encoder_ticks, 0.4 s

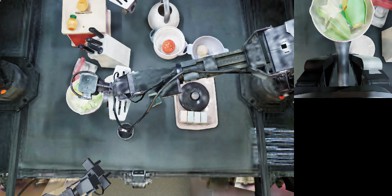R joints 9 25 -13 -7 56 19, -74 82 119, 4 37 -93, 99 -11 0, 23. L joints 33 17 3 2 50 -17, 266 55 105, 20 -26 -94, 69 72 -6, 60. Camera -219 -19 815, 21 -1 -98, 0 -100 1
2154,2335,1897,1963,2682,2266,23,2420,2243,2084,2075,2622,1859,60

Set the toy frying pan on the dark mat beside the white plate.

2182,2444,1773,1947,2687,2295,0,2420,2243,2084,2075,2622,1859,60
